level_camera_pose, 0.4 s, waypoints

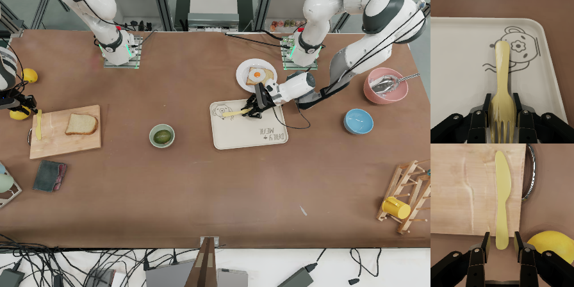R -894 965 496, 4 99 -16, -97 0 -24, 38. L 163 1013 524, -72 69 -7, -11 -1 99, 31. Camera 1035, 1 95 33, 100 -1 0
R276741374504599484403500476038 L541753381428569493489499599031

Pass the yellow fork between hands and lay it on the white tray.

R276741374504599483403500476038 L541753380428569492489499599000
